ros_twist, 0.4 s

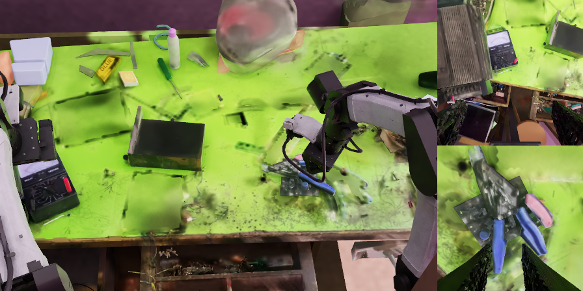R 339 -215 60, 13 14 -98, 72 -69 0, 36. L 279 356 314, 47 -1 -88, 2 -100 2, 94. Camera -331 129 1040, 61 -11 -78, -18 -98 0

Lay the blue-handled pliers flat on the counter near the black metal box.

right_twist: {linear: {x: 0.001, y: 0.001, z: 0.000}, angular: {x: 0.00, y: 0.00, z: 0.00}}
right_gripper: {position: 0.035}
left_twist: {linear: {x: 0.000, y: 0.000, z: 0.000}, angular: {x: 0.00, y: 0.00, z: 0.00}}
left_gripper: {position: 0.094}
